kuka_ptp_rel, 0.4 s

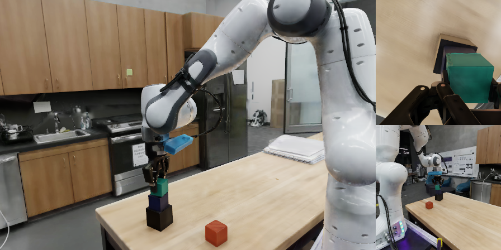R joints 4 9 7 -127 -1 139 -4, 540 103 146, 1 0 -100, -28 96 0, 45. Camera -61 650 521, 63 -75 -20, -77 -64 -3

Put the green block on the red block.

PTP_REL {A1 -0.16, A2 -11.08, A3 -0.20, A4 -10.38, A5 1.88, A6 -0.48, A7 -1.59}
GRIP(5.0)
